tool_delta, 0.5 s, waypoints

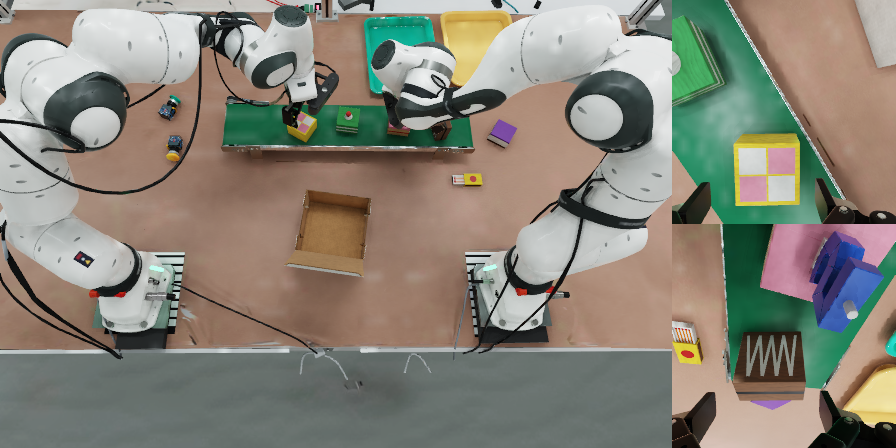R 318 969 669, 58 81 10, -17 0 98, 87. L -86 970 670, 0 100 -1, -50 0 -87, 86. Camera 1124, 1 95 33, 100 -1 0

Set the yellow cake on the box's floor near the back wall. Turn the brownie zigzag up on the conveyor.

R510500532500501500501 L501499538500500499501
